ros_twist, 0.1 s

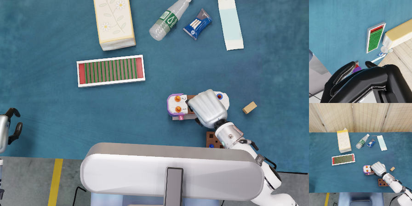R 359 -121 156, -20 42 -89, 85 52 5, 23, tips -22 103 112, -42 122 137, -43 79 92, -54 79 74, -68 84 61. L 320 420 187, 42 -61 -67, 88 9 47, 17, tips 28 98 114, 53 115 133, 49 78 87, 63 78 74, 72 83 55. Camera 209 1 1117, 19 1 -98, 3 -100 0

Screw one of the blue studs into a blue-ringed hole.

right_twist: {linear: {x: -0.068, y: -0.153, z: -0.048}, angular: {x: -0.05, y: -0.05, z: 0.32}}
right_gripper: {position: 0.029}
right_thumb: {thumb_x: 0.000, thumb_y: 0.000, thumb_z: 0.000}
right_index: {index_x: 0.000, index_y: 0.000, index_z: 0.000}
right_middle: {middle_x: 0.000, middle_y: 0.000, middle_z: 0.000}
right_ring: {ring_x: 0.000, ring_y: 0.000, ring_z: 0.000}
right_little: {little_x: 0.000, little_y: 0.000, little_z: 0.000}
left_twist: {linear: {x: 0.000, y: 0.000, z: 0.000}, angular: {x: 0.00, y: 0.00, z: 0.00}}
left_gripper: {position: 0.018}
left_thumb: {thumb_x: 0.000, thumb_y: 0.000, thumb_z: 0.000}
left_index: {index_x: 0.000, index_y: 0.000, index_z: 0.000}
left_middle: {middle_x: 0.000, middle_y: 0.000, middle_z: 0.000}
left_ring: {ring_x: 0.000, ring_y: 0.000, ring_z: 0.000}
left_little: {little_x: 0.000, little_y: 0.000, little_z: 0.000}
